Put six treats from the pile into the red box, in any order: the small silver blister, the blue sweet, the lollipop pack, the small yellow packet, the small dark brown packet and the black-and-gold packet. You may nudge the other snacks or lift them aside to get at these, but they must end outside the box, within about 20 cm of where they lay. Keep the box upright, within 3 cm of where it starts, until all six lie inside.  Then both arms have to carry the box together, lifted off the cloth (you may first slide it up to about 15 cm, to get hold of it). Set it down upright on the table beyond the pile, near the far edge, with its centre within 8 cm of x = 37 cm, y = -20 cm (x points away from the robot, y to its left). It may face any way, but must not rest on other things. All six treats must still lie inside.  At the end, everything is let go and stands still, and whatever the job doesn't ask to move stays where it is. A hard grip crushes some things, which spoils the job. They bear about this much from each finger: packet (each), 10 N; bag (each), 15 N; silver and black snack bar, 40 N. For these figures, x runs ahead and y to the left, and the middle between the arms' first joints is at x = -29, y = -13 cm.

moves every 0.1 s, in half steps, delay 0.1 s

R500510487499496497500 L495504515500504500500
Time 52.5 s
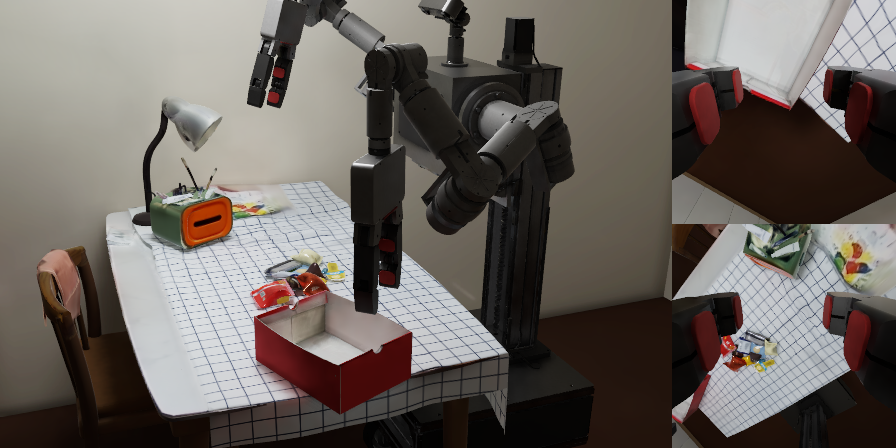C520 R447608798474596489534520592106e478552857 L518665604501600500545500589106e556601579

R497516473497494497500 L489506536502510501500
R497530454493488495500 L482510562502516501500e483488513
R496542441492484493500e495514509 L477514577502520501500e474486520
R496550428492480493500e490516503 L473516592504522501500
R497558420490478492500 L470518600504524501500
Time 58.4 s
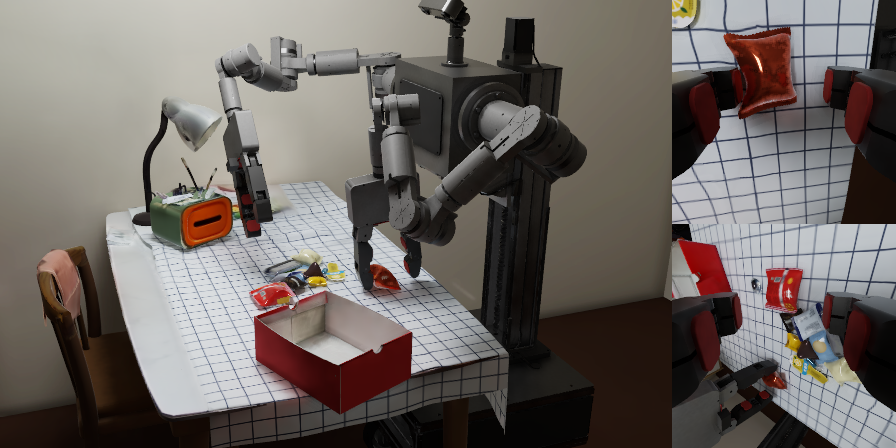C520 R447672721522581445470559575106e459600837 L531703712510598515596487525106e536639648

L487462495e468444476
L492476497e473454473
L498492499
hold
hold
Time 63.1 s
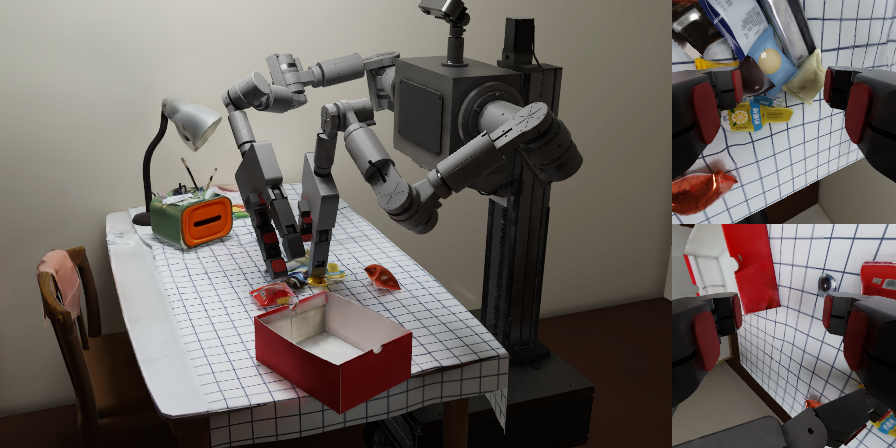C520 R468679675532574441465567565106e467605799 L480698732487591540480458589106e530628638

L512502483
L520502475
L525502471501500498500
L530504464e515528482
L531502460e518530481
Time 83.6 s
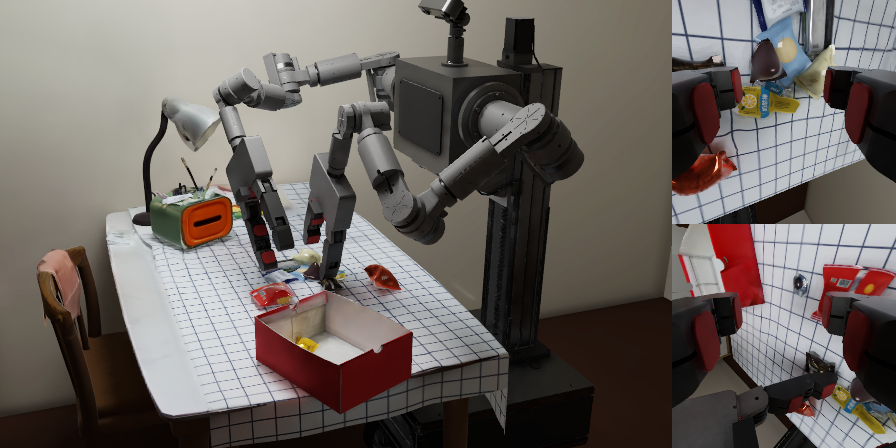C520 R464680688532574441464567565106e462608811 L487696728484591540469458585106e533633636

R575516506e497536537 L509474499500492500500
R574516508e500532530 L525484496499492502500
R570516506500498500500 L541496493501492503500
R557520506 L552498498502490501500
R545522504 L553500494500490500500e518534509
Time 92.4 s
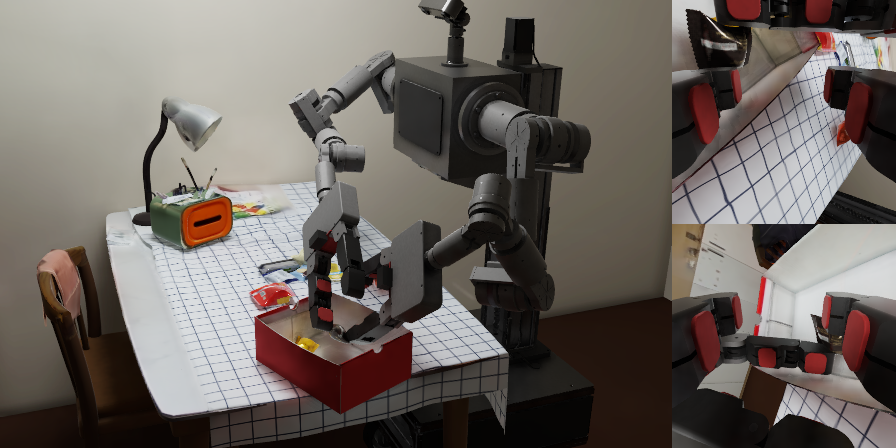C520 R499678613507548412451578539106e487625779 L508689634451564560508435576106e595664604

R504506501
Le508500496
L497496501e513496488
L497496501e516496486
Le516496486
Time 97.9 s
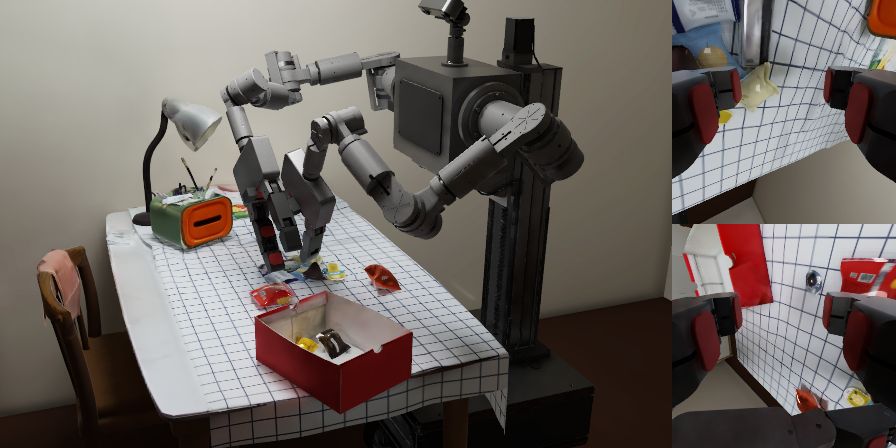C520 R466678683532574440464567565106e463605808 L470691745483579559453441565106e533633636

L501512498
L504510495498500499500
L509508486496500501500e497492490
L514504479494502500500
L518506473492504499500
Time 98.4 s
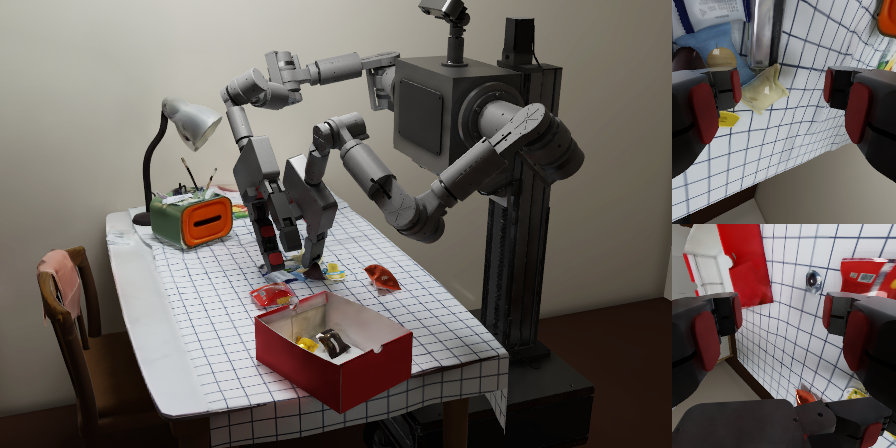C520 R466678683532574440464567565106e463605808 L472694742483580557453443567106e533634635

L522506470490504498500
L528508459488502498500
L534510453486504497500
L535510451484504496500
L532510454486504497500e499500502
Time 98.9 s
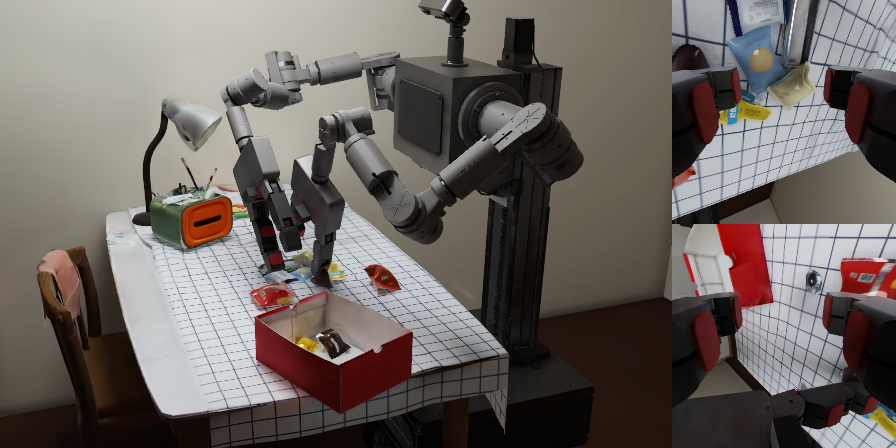C520 R466678683532574440464567565106e463605808 L480696732487587548454452575106e532632632

L526508465490504498500e502506505
L521506471492502499500
L510492484496504501500
L501478496
L500472500499504504500
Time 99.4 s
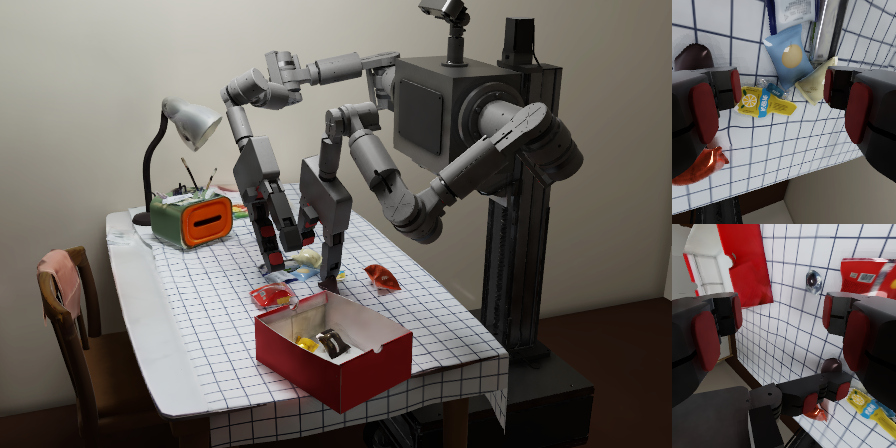C520 R466678683532574440464567565106e463605808 L484696725489590543457457579106e532631631

L500468500498504506500
L511474500500506506500
L520480499501506504500
R514506509501504498500 L537488498500506506500
R527512514501508498500 L550498497500508506500
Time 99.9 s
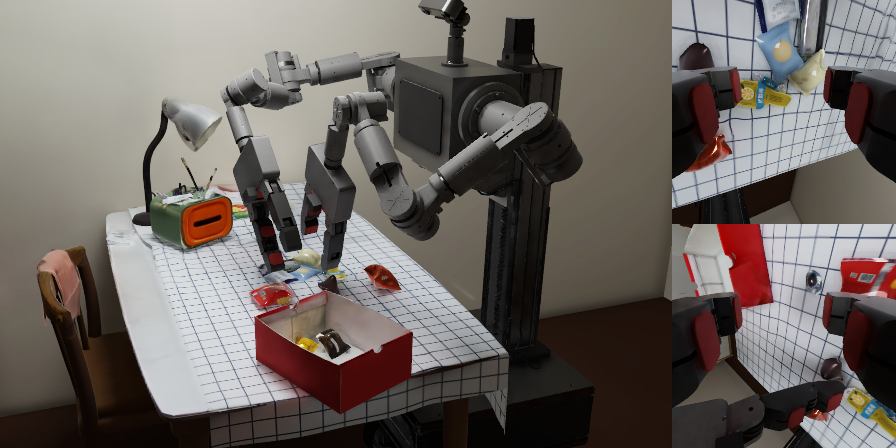C520 R467678682531574440465568565106e462606811 L488688726486589543464455581106e532630630

R542516519500512500500 L556500499500510506500e518536498
R551522529500514500500 L556500497499508508500e518538502
R547526528500516500500 L552504498499508508500
R541528523500516500500 L544508497500508506500
R526532516499510502500 L527518497
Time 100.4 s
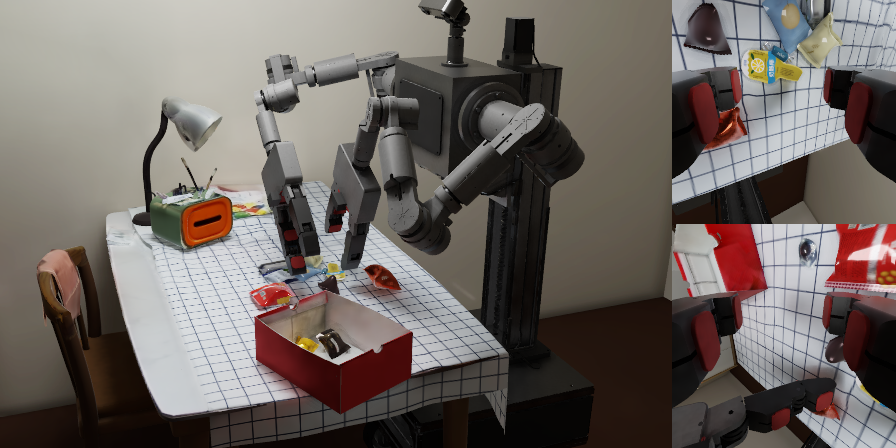C520 R480684689524574437474567569106e460610825 L502689725484588544473453584106e536637629

R516536510 L511526498e521538512
R507532505 L503528499e521540518
R499528502 L502528501
R500514500 L501514503
hold
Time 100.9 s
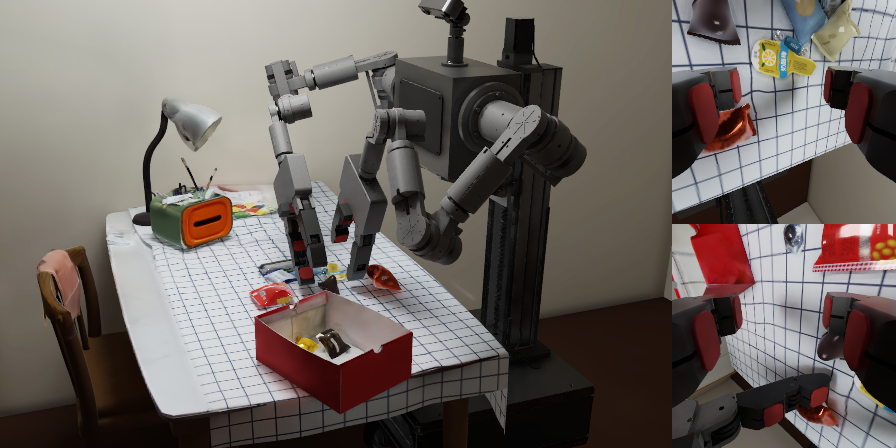C520 R483692691523574437475567570106e461614829 L504695725484588544473453584106e540644629

hold
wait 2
R499506502500506500500 L496504494500506500500
R497510503500514500500 L491508488500510500500
R496514505500516500500 L490512486500514500500
R498516506500516500500 L491514484500518500500e510512497
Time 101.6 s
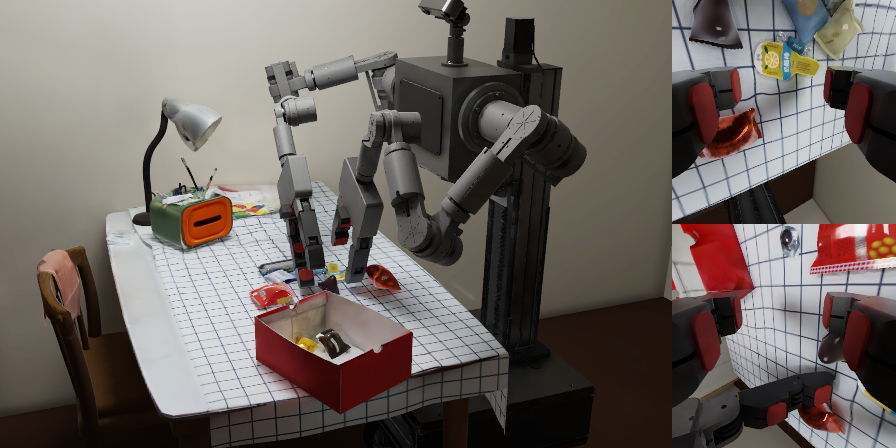C520 R482693691517574435480567571106e461615831 L503698723487588545480453586106e541644628

R501514503500510500500 L491514488500510500500e512518507
R504510501 L491514495
R506506502 L492508497
R508502503 L492504497
R508502503 L492502499
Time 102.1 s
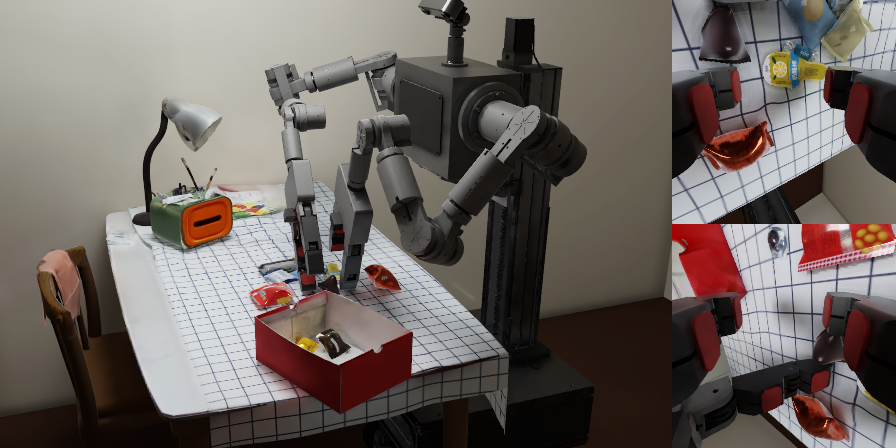C520 R483696692514574435483567572106e461616833 L501700721489589545484454587106e542646628

R508502501 L492500499e503506510
R504500499 L496500499e504508512
R502500501
hold
hold
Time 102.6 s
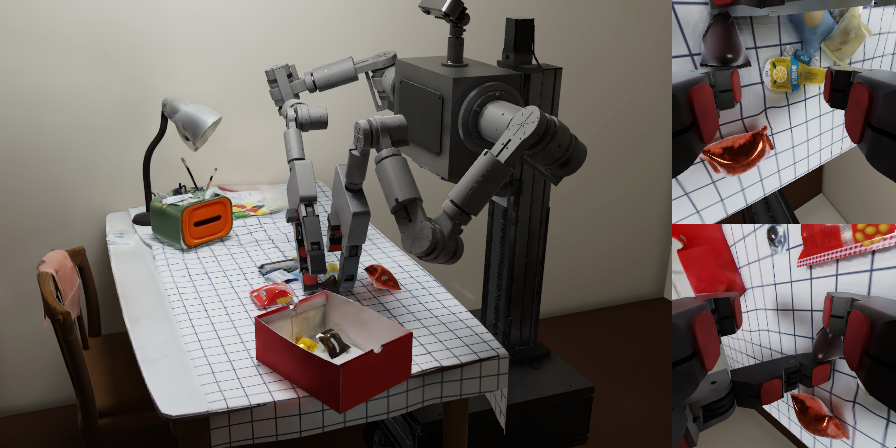C520 R484696692514574435483567572106e461616833 L499700720489588545483453587106e542646629

hold
hold
R502500501 L498500499
R504500501 L496500499
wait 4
R502500501 L498500499
R502500501 L496500499
R502498501
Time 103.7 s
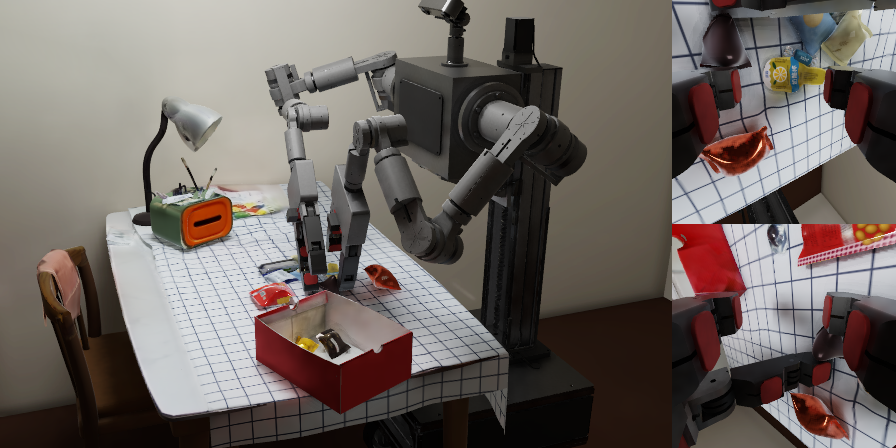C520 R484696692514574434483567572106e461616833 L499700720489589545483454587106e542646629

L500498500
R500494500 L500492500
R500488500 L498490499
R501482498 L498484499
R503478499 L499476502
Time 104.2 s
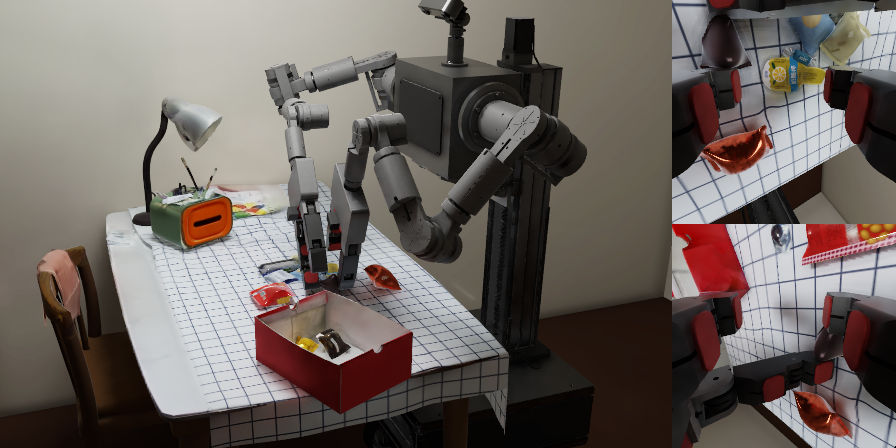C520 R484694692514574434484568572106e461615833 L499698720489589545483454587106e541645629

R502476501 L500476500
R501478503 L500478500
R500488500 L500488500
Re497486501 L500496500
Re497488501
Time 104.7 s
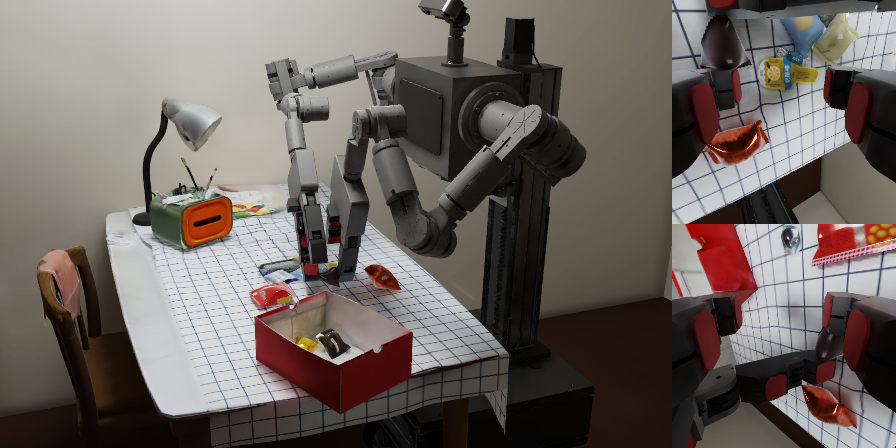C520 R485689692514574434483568572106e461613833 L499694720489589545483454587106e539643630

hold
hold
hold
R502502501 L498500499
R504500501 L496500499
hold
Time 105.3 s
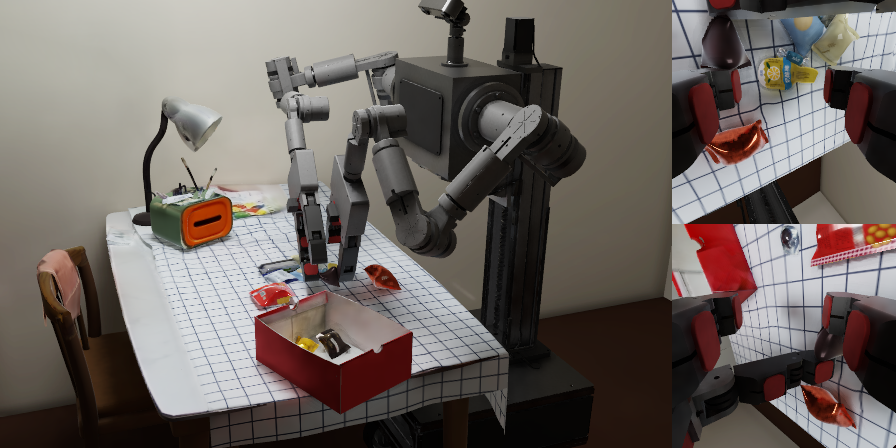C520 R484689692514574434483567572106e460611833 L499694720489589545483454587106e539642630

hold
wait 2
R501486498 L498486495502502501500
R502470494497500501500 L497470490
R503454486496500501500 L498454482503500503500
R499442478495500502500 L498444476505500504500
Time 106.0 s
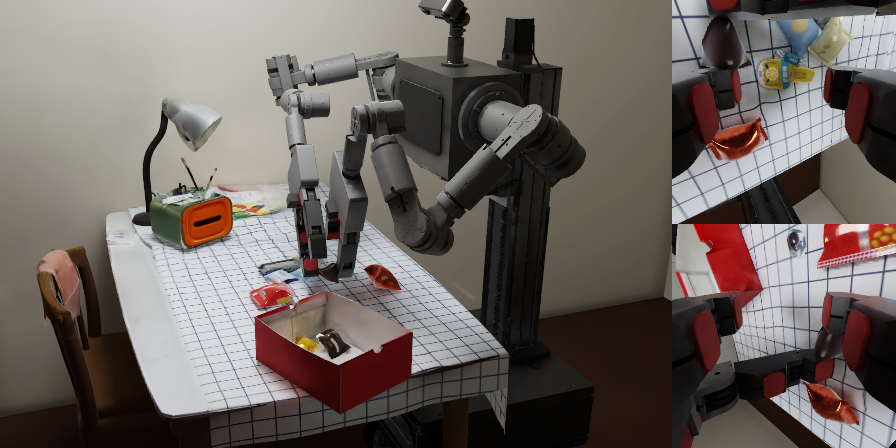C520 R484683690513573433483569571106e460609832 L499688718489588547484452586106e538640627

R499436461495500502500 L499438457504502506500e491464450
R498430446492502504500 L497434439504502508500e494458434
R501430432490502503500 L496434424504500508500
R498430423492500505500 L496436416505502508500
R501438415492500505500e507472434 L497442409505502508500
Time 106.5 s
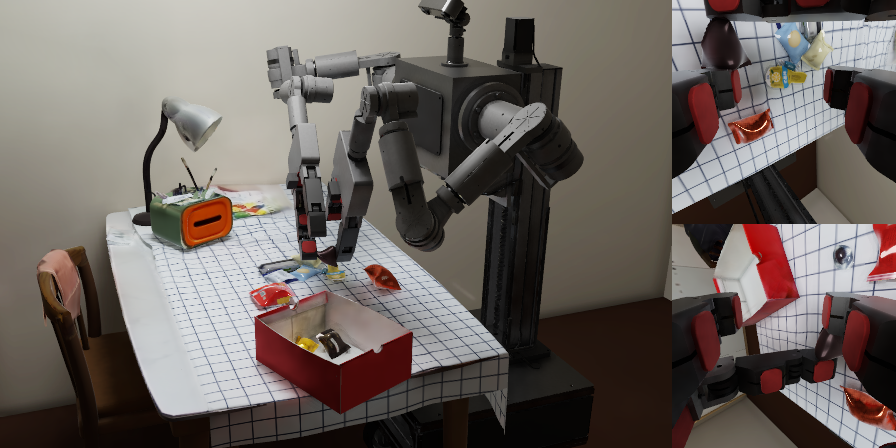C520 R483665675510568428481573566106e460603822 L498671702484584551488447584106e539633614

R502446411492500505500 L499450404505500508500
R502456405492498505500 L498462399505500510500
R504466401489498507500 L498472395507502511500
R504478400488498509500 L499484391506500513500
R506488400490496509500 L501494392506498513500
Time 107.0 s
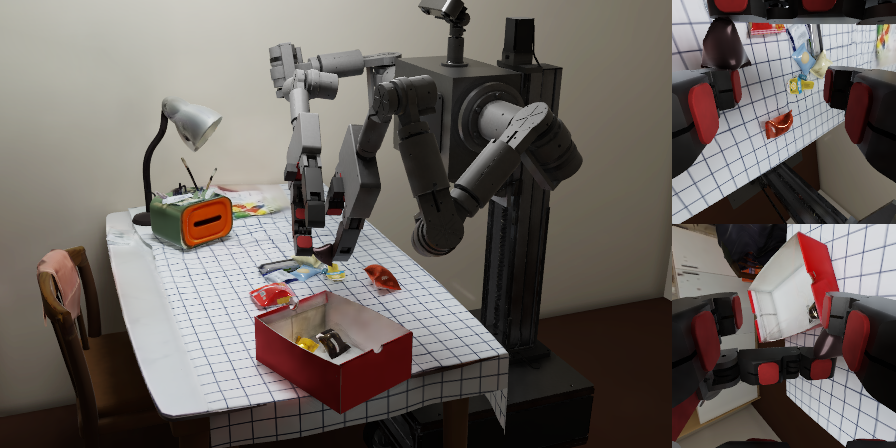C520 R483654650506562421476577559106e465600803 L497661674477580556495442581106e552632595

R511498400490494509500 L503506393505498515500e595520432
R515504399490494511500 L503514393505496515500e601530445
R516518402488494510500 L508526396505496517500
R525526403487492512500 L510534397505496517500
R529540419489492513500 L519550413505496517500
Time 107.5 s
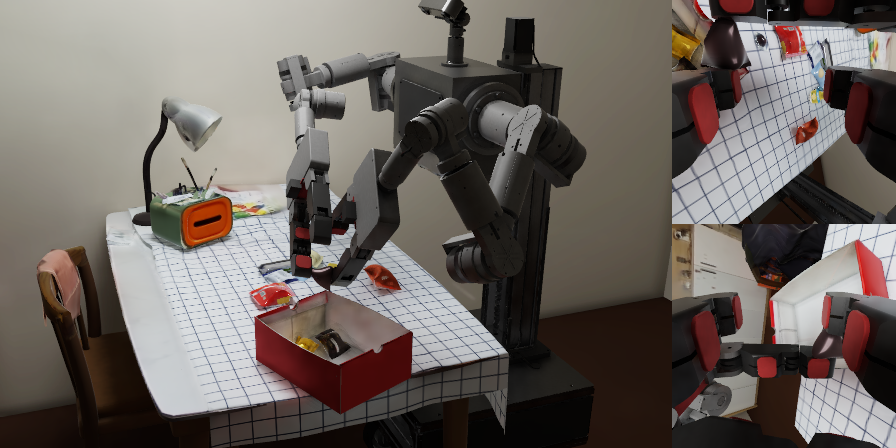C520 R485657623505554416465580549106e475607786 L498666646464572559502438578106e577641584

R537548433490492511500 L525560426505496515500
R537556456490492509500 L528566453504498512500
R537558473490492509500 L530566470502496511500
R533556486494494506500 L529560485501496509500
R532548494496496505500 L526554492502498507500
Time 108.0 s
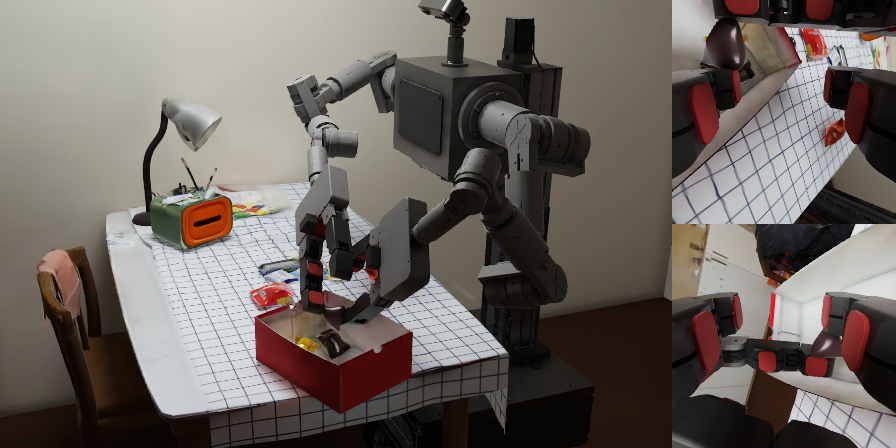C520 R495671613506547412454580539106e484617779 L506682634454566559507436576106e597655591

R524538498498496506500 L520542497502498507500
R520532499 L518534498
R515522499497498501500e512528502 L511524500e484528543
R511516500e511526504 L508516501499500502500e474524544
R504508499 L502506501
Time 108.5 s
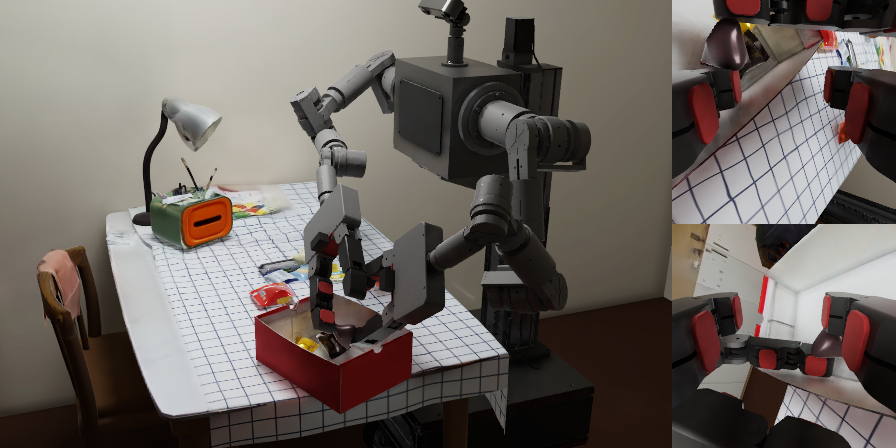C520 R499679612507545411451579537106e487624779 L510690633452564560508436576106e601663601

hold
hold
hold
R496498499
R494496498
R491494497 L500500500e473508522
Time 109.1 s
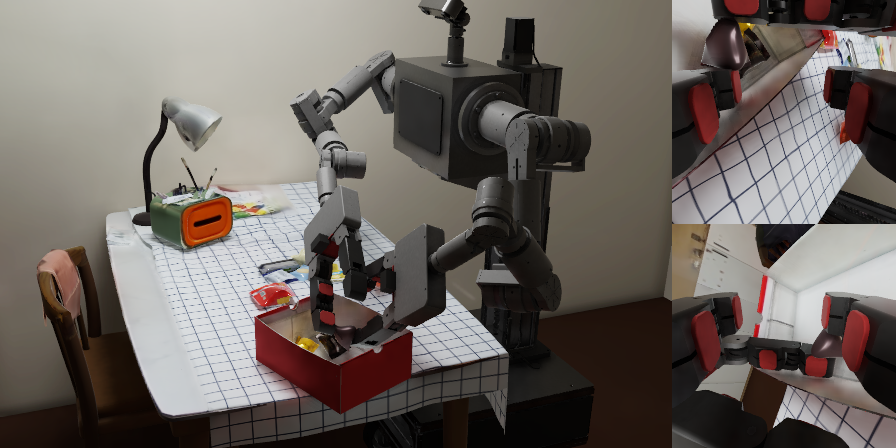C520 R499679612507546411451579537106e487625779 L510690633451564560509436576106e598664603

R487492495 Le468510524
R493482502 L490486492497502503500
R497472508 L481474482494504504500
R493460519501500498500 L482444491490512505500
R487452529503500499500 L487420502488518504500
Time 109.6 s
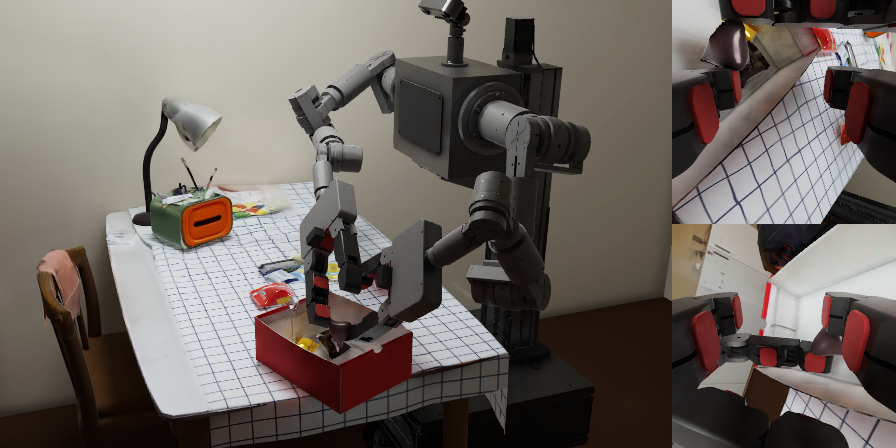C520 R496672613507545411451579536106e484621781 L507685632453565559512439578106e590660600

R479456548508500496500 L494410523483524505500e442430432
R471460564511500493500 L500408540480526503500e429420438
R467468573513502494500e453468547 L483430530475528510500
R464476576513502494500e459472549 L463452514471528515500
R464482576510500495500 L463474514472524513500e432448494
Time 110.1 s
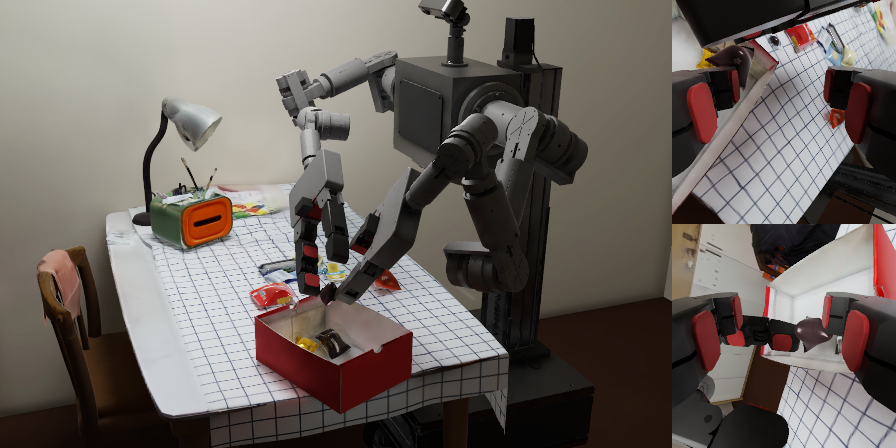C520 R492664631510554416455577545106e473613791 L503665639462574556535455582106e573644588

R459486577510500497500 L470488519472522513500e433458508
R459492579510500495500 L470494523470524513500
R458498581510500495500 L472500524471524511500e436462519
R461500579510500495500 L470504523473524511500e457462506
R461502579510500495500 L467508520473524511500
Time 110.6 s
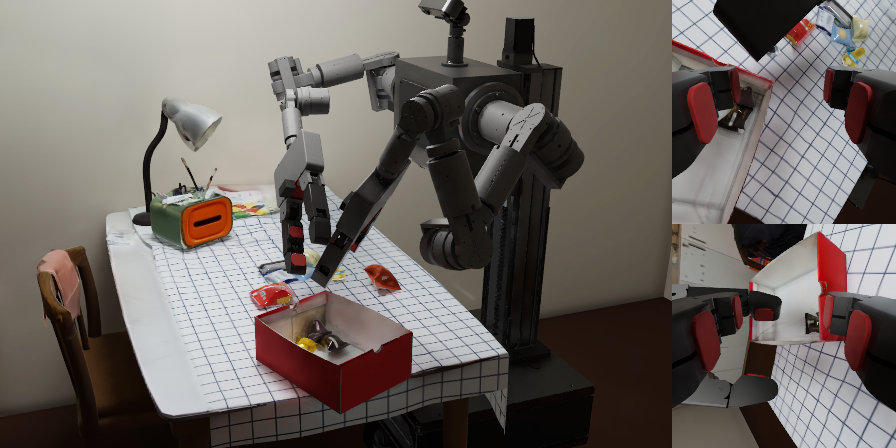C520 R480662651512560421458575551106e464606805 L496666646469583546557478579106e558634590

R459502579510502495500 L467512520474526508500
R459502579510502495500 L469514521475528506500e458458510
R459504579510500495500 L469514521475528506500e462456510
R461504579510500495500 L469516521475530504500
R463504580510500495500 L467518520476530502500
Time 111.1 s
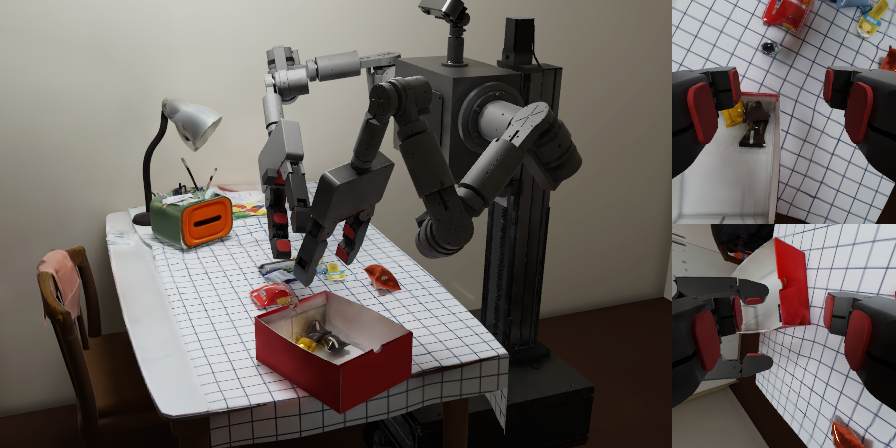C520 R470663672515567427462572558106e460602819 L490672653477591534577496563106e548626594

R461504577510500495500 L467518522478530503500
R461504577510502495500 L467518522478532503500
R461504579510502495500 L467520520478532501500
R463506580510500495500 L469522521479534499500
R463506578510500495500 L469524521479534499500
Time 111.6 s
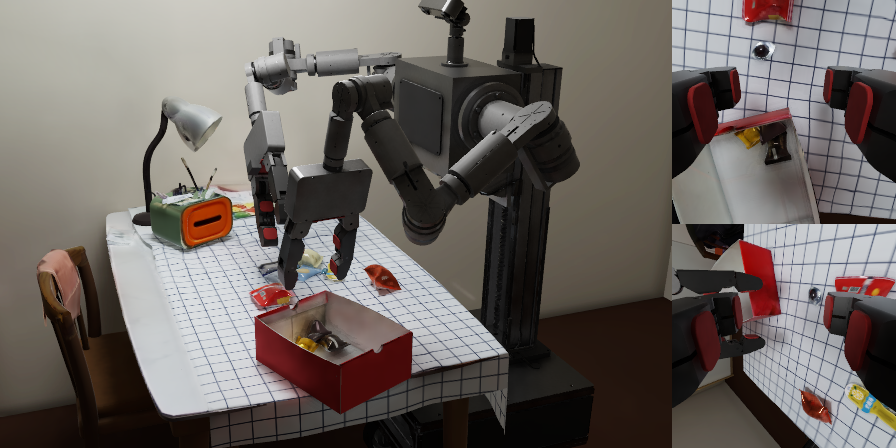C520 R461664691517573434465568565106e459599829 L484681659486596524592504540106e539620603

R461508577510502495500 L468526523482534498500
R461508577510502495500 L468526523482534496500
R463510578510500495500 L470528523482534496500
R464510576510500497500 L472528524482534496500e469478580
R471514564508500496500 L474528520485532495500e473480580
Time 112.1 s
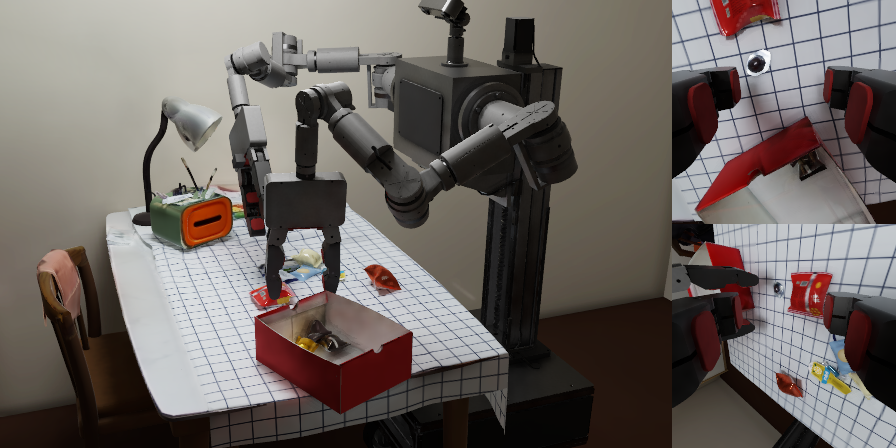C520 R450667714520579442468562572106e459596836 L476694667498599511600502506106e530614619

R475516552508502496500 L476526519487530495500
R485520531505502498500 L487522512491524497500
R497524508503500499500 L494516504492518497500
R499514502 L497500501494510498500
L497486501
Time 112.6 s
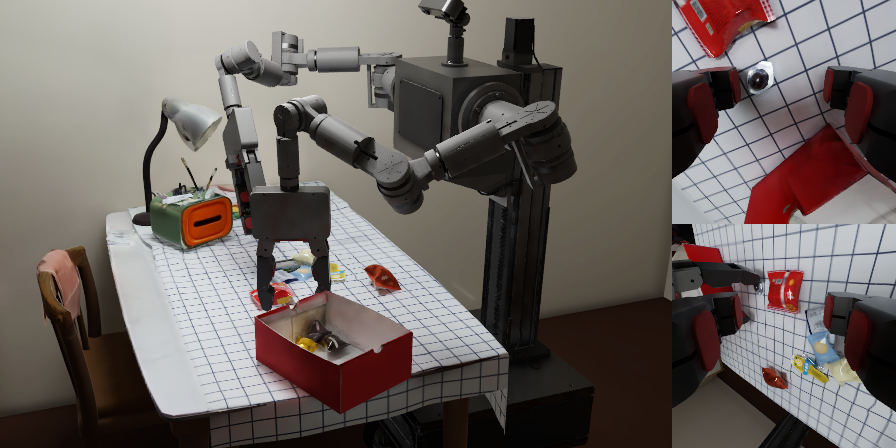C520 R447671722522581445471559575106e459596838 L474703669504600505599497488106e526611630

L497482501e500500513
L499482502e498502510
L498482499
L501484498
L500488500
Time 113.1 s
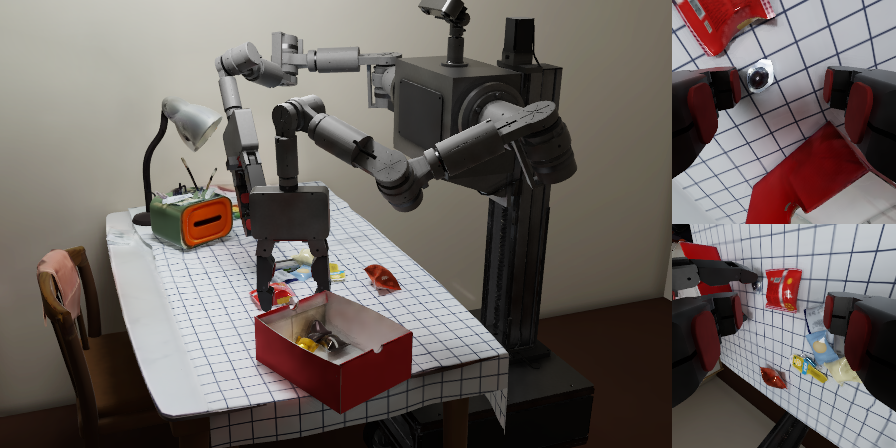C520 R447671722522581445470559575106e459596838 L473702669503600504599497488106e526611632

L500494500
L500496500
hold
hold
hold
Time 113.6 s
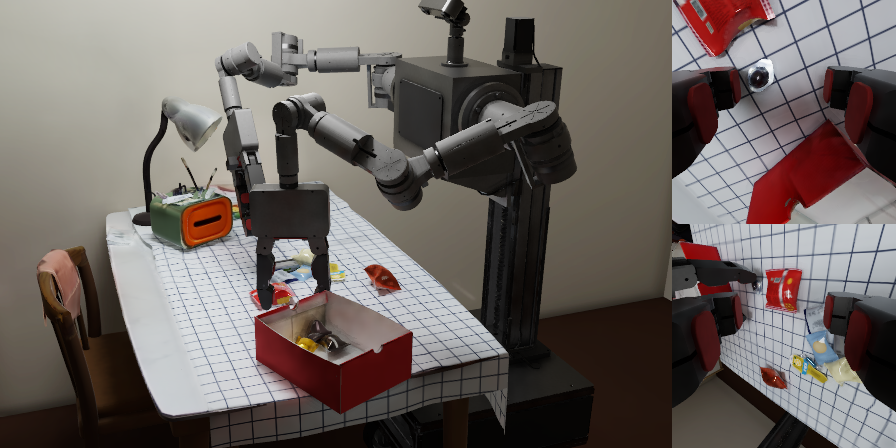C520 R447671722522581445470559575106e459596838 L473701669503600503599497487106e526611633

hold
L499512497
L498526495
L498524493
L499518496
L503514499500498500500
L506512502500496500500
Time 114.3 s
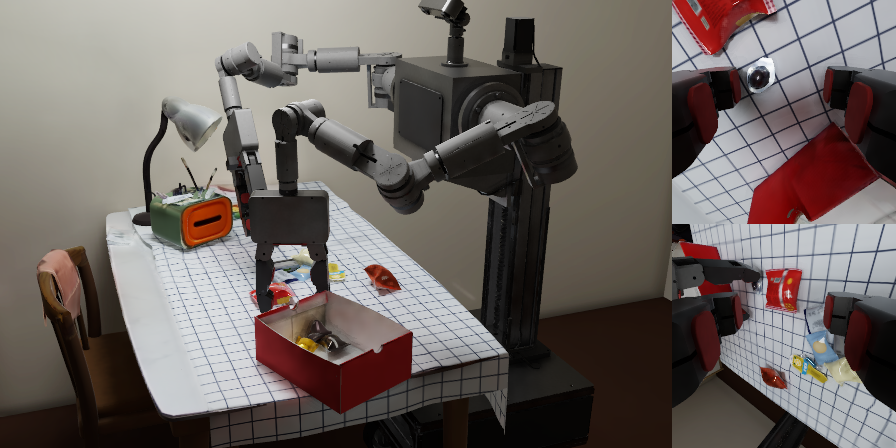C520 R447671722522581445470559575106e459596838 L473705669503600504599497487106e527614632

L516506504500488500500
L524502504500480500500e508532496
L528502506498478499500e509532499
L530502506498478499500
L529500508500478500500
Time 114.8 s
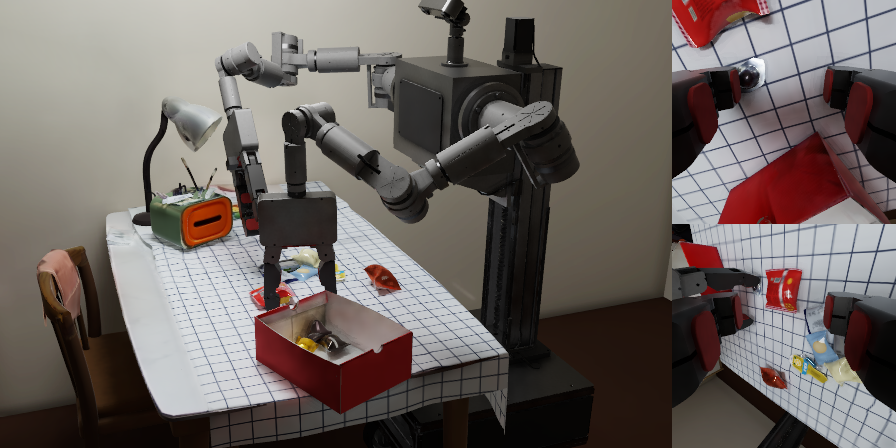C520 R447671722522581445470559575106e459596838 L478706671502600504600498504106e528620631

L529500508501478498500
L529502513499472497500
L532502518498466499500
L533500520498464499500
L532500524499464497500
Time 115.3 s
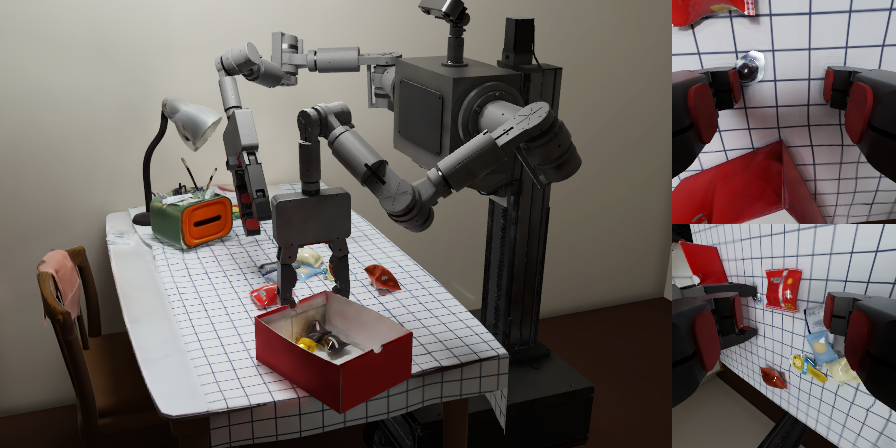C520 R447671722522581445470559575106e459596838 L486706674502600503594497533106e530626632

L527502527499464497500e504510508
L526502529500464500500e502508505
L526500529500466500500
L523500532499466497500
L520500533499464497500
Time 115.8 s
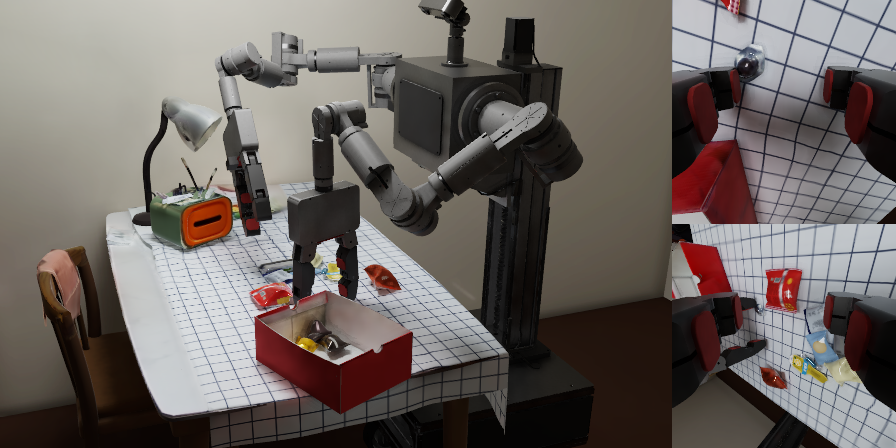C520 R447671722522581445470559575106e459596838 L493706682502600503578496562106e531630636

L517500534500464500500
L515500535502466501500e499500508
L512498536504466499500e498496499
L510496538506466500500
L509496535506464500500
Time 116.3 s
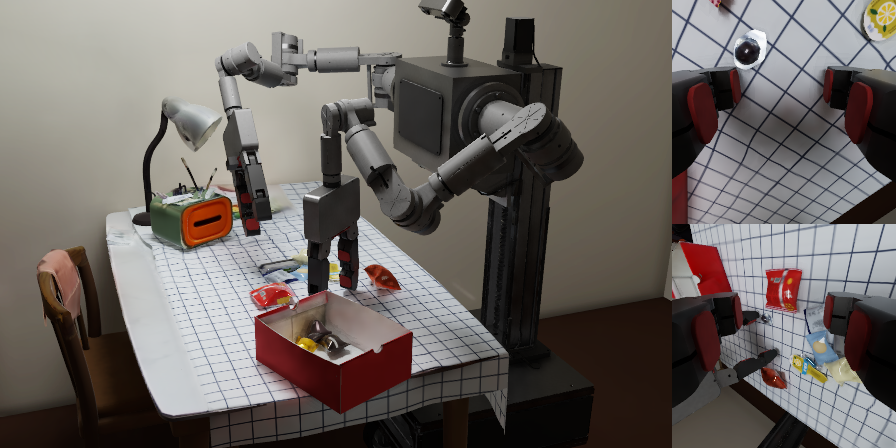C520 R447671722522581445470559575106e459597839 L496706691501600506553494584106e532631640

R511504487496500499500 L506498536506464500500
R524508475492502497500 L503498537506466500500e499498502
R537514462489502496500 L500496534507468498500e497492497
R545516452487504495500 L499496532507470498500
R558520440483506494500 L500488517507476498500
